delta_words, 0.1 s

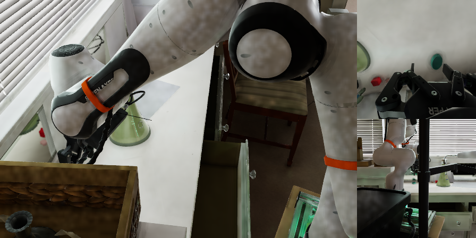R -259 670 649, -7 100 0, -38 -3 -92, 71. Camera 766, 0 62 78, 100 0 0

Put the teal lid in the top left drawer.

R left 31 down 3 near 21 cw 2 tipright 3 close 1
